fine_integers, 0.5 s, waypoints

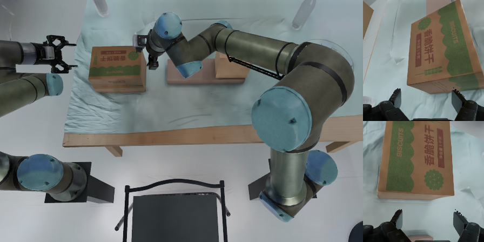R 480 116 179, 36 33 -88, 92 1 38, 78. L 481 424 183, 47 -53 -70, -83 -1 -56, 78. Camera -157 -16 993, 39 1 -92, -1 -100 -1
48031,11621,17868,20383,22065,7726,7762,48124,42376,18294,-18615,21976,-12110,7757

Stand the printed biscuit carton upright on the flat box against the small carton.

47955,12006,11581,20399,22069,7674,7778,48143,41774,11411,-18634,21987,-12094,7817
